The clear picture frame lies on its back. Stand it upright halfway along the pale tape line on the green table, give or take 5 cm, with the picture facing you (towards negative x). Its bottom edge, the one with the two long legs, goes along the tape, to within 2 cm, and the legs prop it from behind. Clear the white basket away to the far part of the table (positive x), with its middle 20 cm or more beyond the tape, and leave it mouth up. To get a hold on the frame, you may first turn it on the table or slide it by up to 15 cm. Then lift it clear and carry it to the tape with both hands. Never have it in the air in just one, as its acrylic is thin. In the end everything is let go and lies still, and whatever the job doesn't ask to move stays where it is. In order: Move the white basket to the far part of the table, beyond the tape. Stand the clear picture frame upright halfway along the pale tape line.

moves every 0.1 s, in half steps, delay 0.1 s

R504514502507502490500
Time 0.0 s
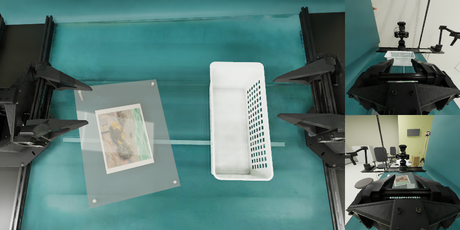C573 R544597286400494500500501600056 L459603284600501498498495400056

R509526505515502479500
R513540505525500465500
R517544506533498458500
R517540506536492456500
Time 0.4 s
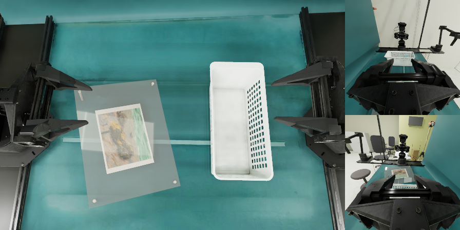C573 R546606286401515501499488599056 L459603284600502498498495400056

R516540508535486455500
R517536506529480456500
R516536504522476457500
R513534500517472459500
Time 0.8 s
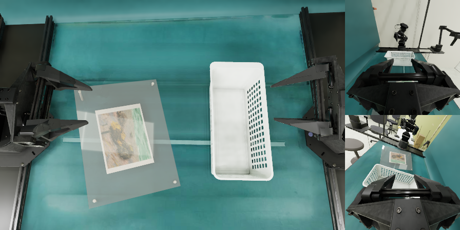C573 R550615289410543499482465592056 L459603284600502498498495400056

R511534497516468461500
R508532497515460463500
R508530497513456466500
R507528499508454471500
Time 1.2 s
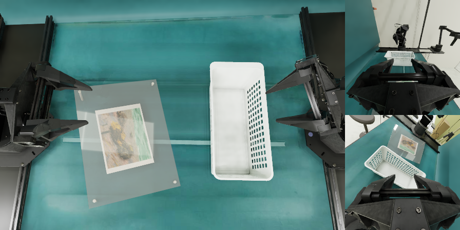C573 R552624289426566486452463580056 L459603284600502498498495400056

R506524496505450473500
R506522496503448477500
R505522496500446478500
R503518495497444480495
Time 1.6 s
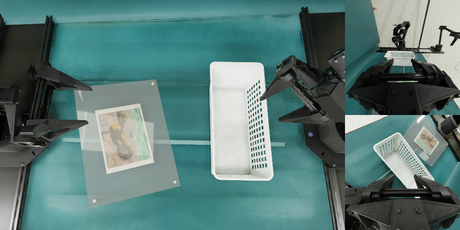C573 R554632289448579468423472557056 L459603284600502498498495400056

R502518496496444482495
R504518497495442484500
R504516497494442486500
R503514499493442487500
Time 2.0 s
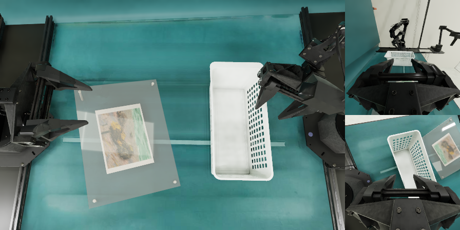C573 R556637288472583451405484526052 L459603284600502498498495400056

R501514498492442489500
R500504496494462495500
R498496495496482498500
R496490494498492504500
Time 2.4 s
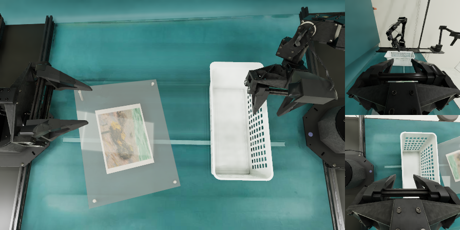C573 R556640289490582444401491504052 L459603284600502498498495400056

R496488494498496504500
R496488494
R497488492
R496490494
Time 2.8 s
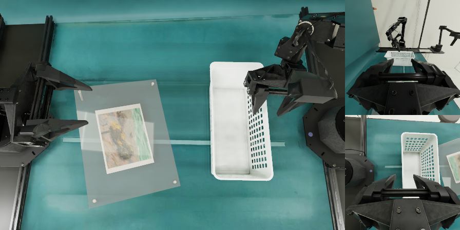C573 R556640289491582443400491503052 L459603284600502498498495400056

R497492496
R498492499
R498494499
hold
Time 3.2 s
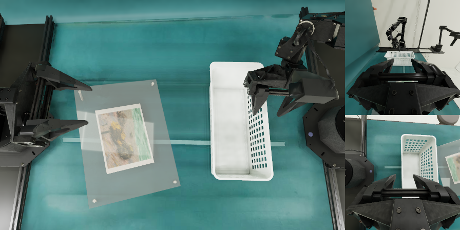C573 R556639288490581443401490503052 L459603284600502498498495400056

hold
hold
R500518500
R501534498
R504560497
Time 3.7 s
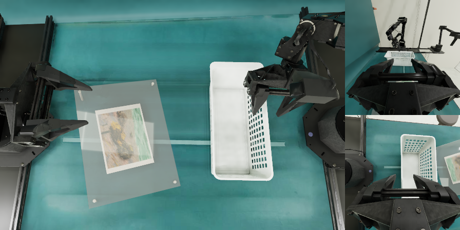C573 R555641288488582444401487502052 L459603284600502498498495400056

R506578496
R508562497498500495489
R508538497498502495489
R509522496497502496488
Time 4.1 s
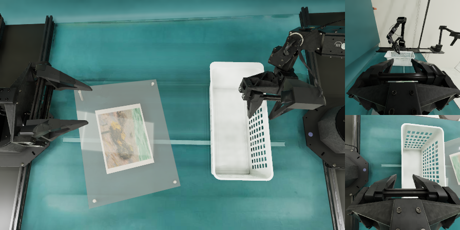C573 R555649289489582444401487502042 L459603284600502498498495400056

R507518495497500496493
R508516497497500496489
R509514496498500495492
R509512496498500495468
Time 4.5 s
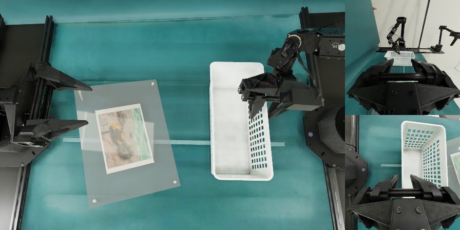C573 R555650288488582444401487502028 L459603284600502498498495400056

R509512496498500495471
R509512496498500495486
R508512497
R508510497
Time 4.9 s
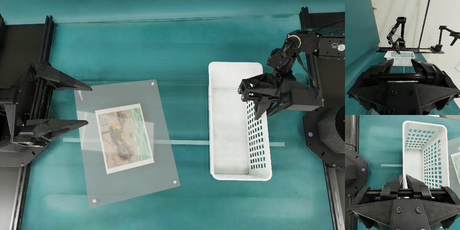C573 R555650288489582444401487501002 L459603284600502498498495400056

R506510496
R505492498499504497498 L493512514498496499500
R504474500497508496498 L484526530496492495500
R502464505497518496498 L474538550493486496500
R495458513500526500498 L472548560493484496500
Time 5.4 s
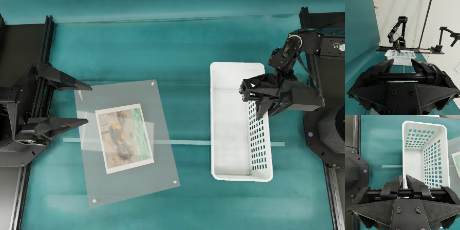C573 R556648287489581443401491506002 L457607287600500501501490400056

R491464518503524504498 L475540548498488499500
R486466522503528504498 L474542545495490504500
R485466526503532504498 L474550547491490509500
R485470526501528503498 L475542544495490509500
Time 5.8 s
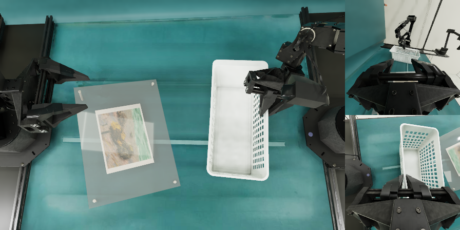C573 R555643290481582446403491521002 L453614297600502509509483402056

R482472531501528503498 L475550544491494518500
R479470536503532504498 L474558543482496527500
R484476532502526505498 L477548540485494524500
R480474535502530505498 L480542535485498526500
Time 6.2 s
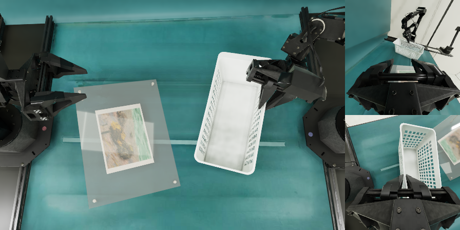C573 R553640294473582450407491536002 L448623305598515513516476404056

R477476540502536505498 L483542529479504527500
R474474547502540505498 L482540540475504532500
R474476550504540506498 L482538540474506534500
R472478551504540505498 L484532532472512533500
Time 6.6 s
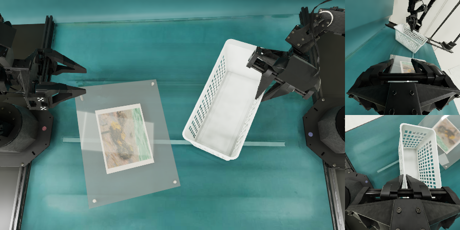C573 R550638301462582457418492557002 L445632310593537503517463409056

R472480551504542505498 L484532530473512531500
R473482549504540506498 L485530528474514529500
R474486550504540506498 L485528528474514529500
R476488551504542506498 L486528527472514528500
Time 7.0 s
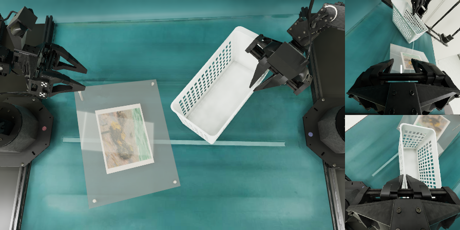C573 R547638307454582467431491572002 L443637313585552488517451415056

R478490547503542504498 L487526525473516527500
R479494545503542504498 L490524524473516527500
R481498542503540504498 L489524521473516527500
R485504537503540504498 L490522520474518525500
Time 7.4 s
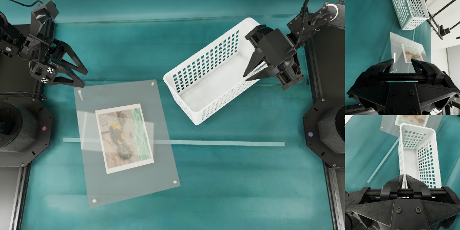C573 R543638315446582481454490588002 L440644317570562466520436425056

R487508534504538502498 L492522516474520525500
R487508529504538502498 L494520512474520525495
R489510526504538502498 L495520511473520527495
R489510521505538503498 L495520509473520527500
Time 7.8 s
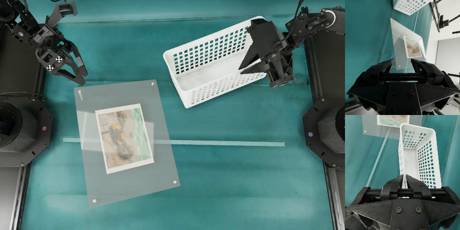C573 R541640319444582492473491596002 L439648318556564448523428435052

R492510520505538503498 L495518509474520525500
R493512519505536503498 L496516507476520526500
R494516520505538503498 L496516507476520526500
R500522518504526502498 L499510506481516519500
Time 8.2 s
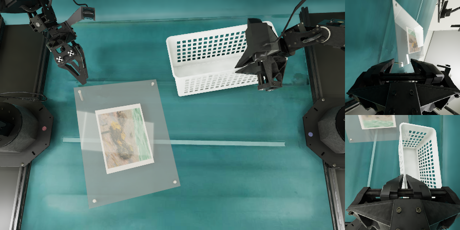C573 R539643321443582507495489599002 L438653319537561430529421446052

R503524513504512502498 L500502504489510512500
R505526512501506498498 L503498504495506506500
R507528513499506497498 L503496504497506505500
R509530514499506497498 L503496504495504504500
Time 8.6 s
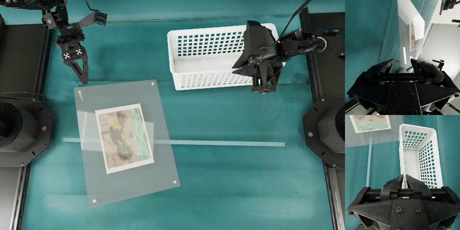C573 R538644321441580510498487599002 L437655319528558424532419451052

R511534514497506496498 L503496504495504504500
R512538515498506495498 L503496504498504504500
R513534518498508495498 L501494503
R516534517497508492498 L504490502
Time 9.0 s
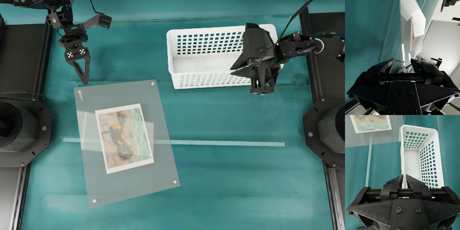C573 R537645321439579510498486599002 L437656319524556421534419453052

R518532518497508492498 L503490504
R518530518497508492498 L503490504
R518530518497508492498 L504490502
R518530518497508492498 L504490502
R517528520496508494498 L504492502
R518530518497508492498 L502494501
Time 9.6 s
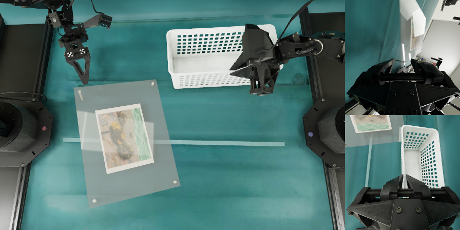C573 R537645320439579509497486599003 L437655319524557421534419452052

R518528518497508492498
R517528520497510492498
R517528520496510494498
R517526520496510494498
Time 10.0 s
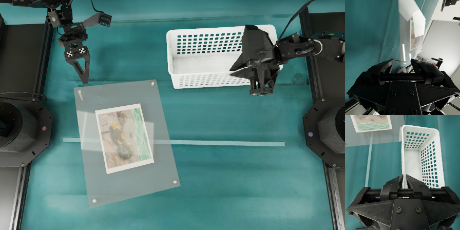C573 R537646320440579509497486599003 L438655319525557422533419451052

R517526520496510494498
R511516513498506495532 L503506495492504503495
R504504505500502500531 L503510490487510504495
R500496504502500501522 L507520479478516507493
R498492504 L506526471473520509495
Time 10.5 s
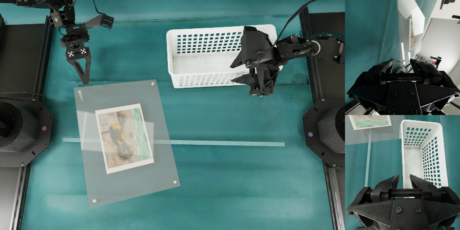C573 R538648320441580508498488599033 L438656318520552417533417455046

R497492505 L504528462470522510494
R497492505 L503528454470522510500
R498480504498508508500 L500520469481514506500
R496466503494516515500 L499510484492508503500
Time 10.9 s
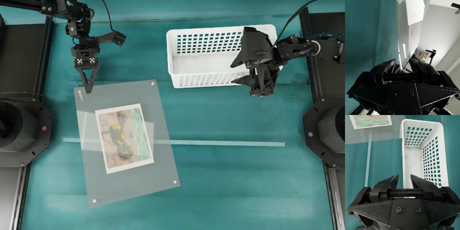C573 R538647320441580508498488599033 L439660311507540408533412465040

R496450500489526521500 L497504496
R497446496486532527500 L498504499
R498446495484532530500 L497504501498500499488
R498448490482532531500 L497506501498500499488
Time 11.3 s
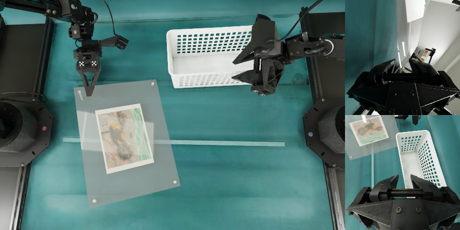C573 R537639319432572513516497599033 L439660311507539408533412465035

R497452487480532530500 L497504501498500499479
R497456485478530529500 L497502501498500499484
R495462479478528529500 L497500501500500500478
R494466477476526528500 L499500502500500500485
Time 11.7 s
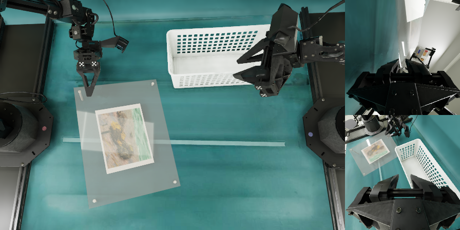C573 R536631316422560518535518592033 L439660310507538408532412466013

R493472470475524527500 L500502500499500502488
R492478467472524528500 L498500499500500500488
R492482460472524528500 L498500499500500500488
R490486454468522526500
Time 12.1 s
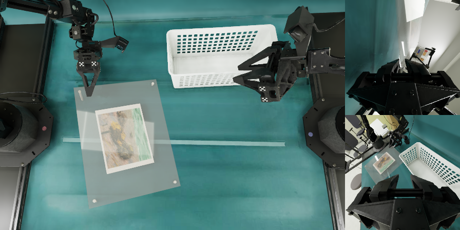C573 R535627309415549520543541581033 L439660310507538408532412466013

R488492444468520524505 L500500491500492500490
R485496441466520523505 L502500483500486500490
R486502432466518518500 L507500470502476501490
R484508426465516516500 L511500461502470501490
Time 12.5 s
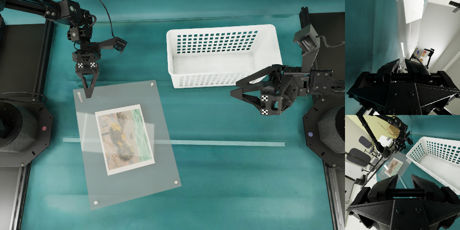C573 R532625299411541520543562566038 L439660308512537408533411469012

R489510452478510509500 L510500471502476501490
R490516450479508505500 L510500471501476503490
R485518445478512504500 L510500467501472503490
R486516443480508503500 L512498472503474504490
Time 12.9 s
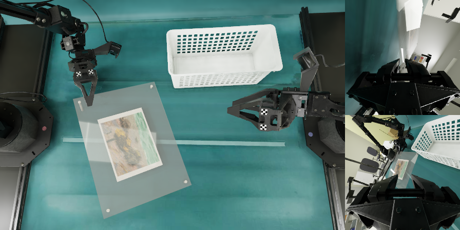C573 R530628288410540519544575549038 L440660302525537410537411473012

R484514440480510503500 L513500471503474504490
R480512438479514505500 L514500464501472503490
R481508441484510505500 L514500469501476503490
R480508438484508505505 L515500467501474503490
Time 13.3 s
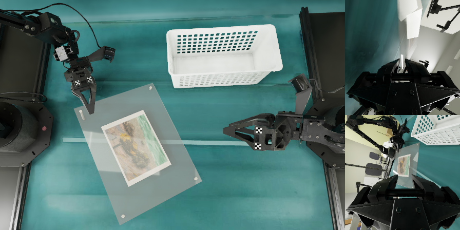C573 R528631277411541519545582535038 L442660296537538415540411478012

R478512437482512504505 L518500460498472504490
R480510443487510504500 L516502465498476504490
R479512440487512504500 L517502462498476504490
R477516436484516505500 L519502458500472504490
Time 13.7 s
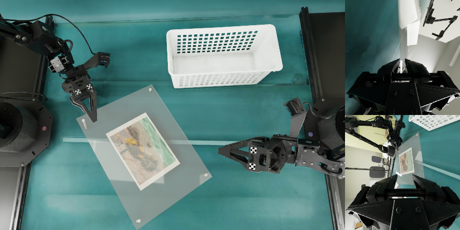C573 R525635265412542521546587518042 L446660290550538422543411484012

R481514441486512506500 L517502464500476504490
R481514441487514507500 L515504467498478504490
R478520437485516508500 L515504467498480504490
R482516443487514507500 L514504473498482504490
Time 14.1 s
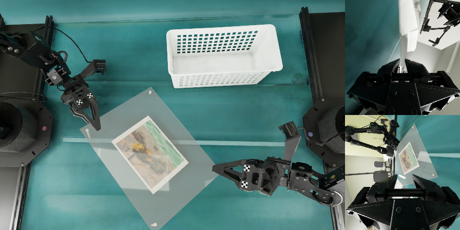C573 R523639256413542525545589505042 L448659285558538428544411489011

R481518441486516509505 L512502477498484504490
R478522437483520511505 L509502478498486504490
R481520445486516511500 L506504483498488504490
R481522445483518511500 L501504489498492504490
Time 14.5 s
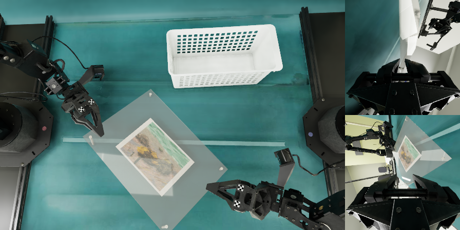C573 R520644245414542529541591490047 L451659281563538432545411492011

R479524449482522513500 L499504493498496504490
R483520455486516511500 L497504496
R486518461487516511500 L497504496
R484516469486518513500 L497504496
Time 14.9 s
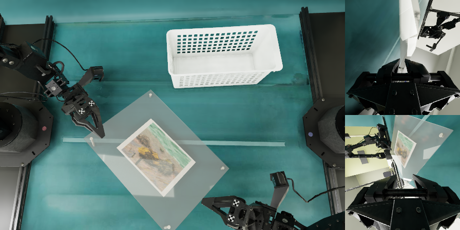C573 R517649238416541535533591475047 L451659281563538433545411492011

R486514475487516511500 L497504496
R489510478491512509500 L497504496
R492506485493512510500 L497504496
R491506491493512510500 L496504498
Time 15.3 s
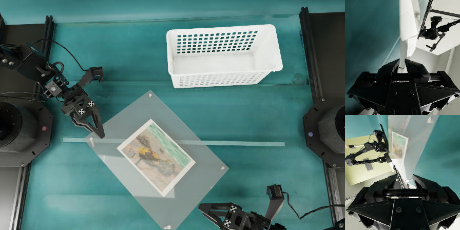C573 R516653235418540541526590465047 L451659281564538433545411493011

R493504492493512510500 L498502499
R493504492494510508500
R492504494494510508500
R492502494495508509500
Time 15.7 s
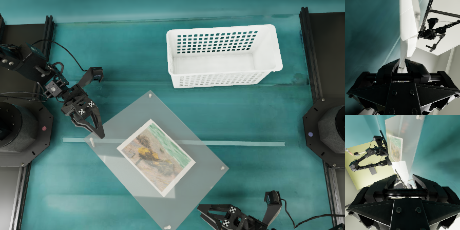C573 R516656234420539545520589458047 L451660281564538433545411493011

R494498495499504506500
R496492495
R496488495
R496488498
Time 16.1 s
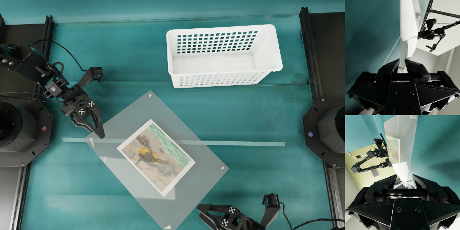C573 R515658234420538547517588457047 L451660281564538433546411493011

R497488496
R496488495
R497490496
R497492496
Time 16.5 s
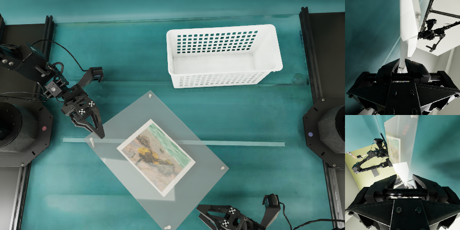C573 R515657233420537547517589457047 L451660281564538433546411493011

R499494497
R498496499
hold
R499496502
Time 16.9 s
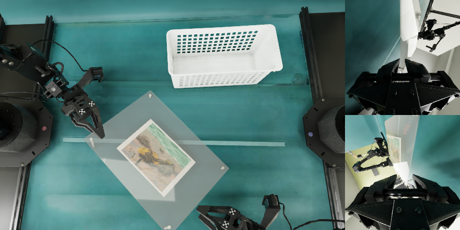C573 R515657233419537546517589458047 L451660281564538433546411493011

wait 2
R490498493497502501500
R481500484
R468506479497504501500
R460514482500508500500
R454518492500508500495
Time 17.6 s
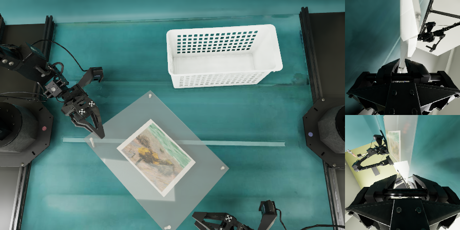C573 R510656228419536546515589456046 L451660281564538433546411493011

R456520502500508500495
R461520509498508499500
R475516510
R480516512
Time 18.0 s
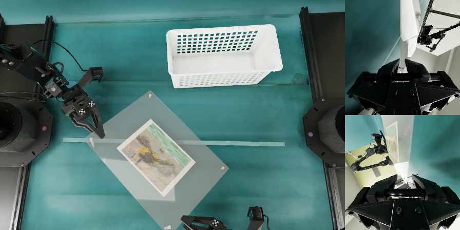C573 R504657228420536548513588455042 L451660281564538433546411493011

R483516511
R480516512
R479514514500504500500
R481514515
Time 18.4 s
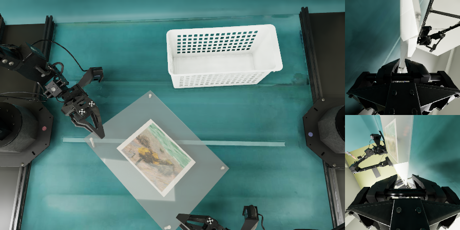C573 R502659229421537549513588454042 L451660281564538433546411493011

R481514515
R485514512
R491512509
R494510508
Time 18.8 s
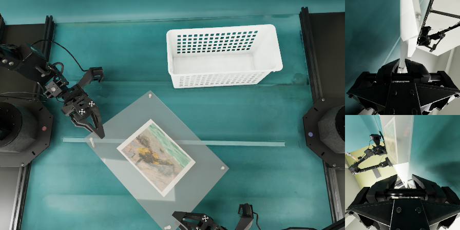C573 R500659230421536549512588454042 L451660281564538433546411493011

R496506507500502500460
R496508507500502500460
R496508507500502500472
R496508507500502500489
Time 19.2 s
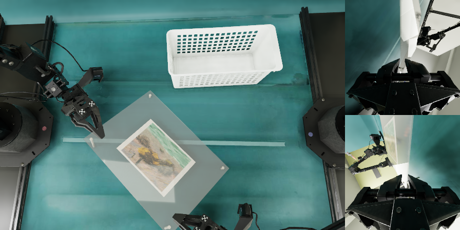C573 R500660230421536550512588455012 L451660281564538433546412493012

R497506505498502499488
R496506507498502499488
R499506506
R497504505
R497504505
R497504505
R499504506
R499504506
R499504506
R497504505
R499504506
R501484503504500500490 L499478497501502498490
R503462504509496500490 L500456496501502494490
R511454505523490498490 L498438490512502486490
